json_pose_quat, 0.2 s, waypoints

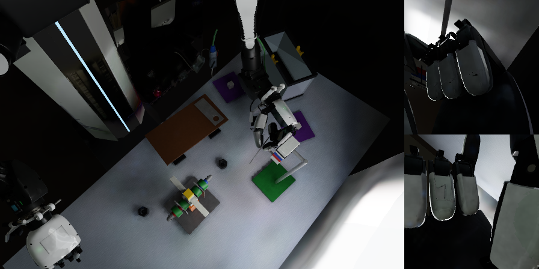R 326 -344 129, 0 10 -99, -100 4 1, 44, tips 39 102 69, 40 34 75, 23 74 8, 39 72 -5, 53 72 -17. L 476 237 143, 27 -95 16, 96 29 7, 1, tips 32 -86 67, 31 -57 69, 19 -74 9, 32 -73 -5, 47 -73 -20. Camera 541 -50 857, -27 23 -93, 65 76 0
{"right": {"position": [0.326, -0.344, 0.129], "rotation": [0.034, -0.691, 0.721, 0.037], "gripper": 0.044, "thumb": [0.039, 0.102, 0.069], "index": [0.040, 0.034, 0.075], "middle": [0.023, 0.074, 0.008], "ring": [0.039, 0.072, -0.005], "little": [0.053, 0.072, -0.017]}, "left": {"position": [0.476, 0.237, 0.143], "rotation": [0.623, 0.409, 0.504, -0.436], "gripper": 0.001, "thumb": [0.032, -0.086, 0.067], "index": [0.031, -0.057, 0.069], "middle": [0.019, -0.074, 0.009], "ring": [0.032, -0.073, -0.005], "little": [0.047, -0.073, -0.020]}}

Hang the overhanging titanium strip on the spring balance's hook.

{"right": {"rotation": [0.035, -0.691, 0.721, 0.038], "gripper": 0.050}, "left": {"position": [0.480, 0.237, 0.143], "rotation": [0.625, 0.414, 0.502, -0.432], "gripper": 0.000}}
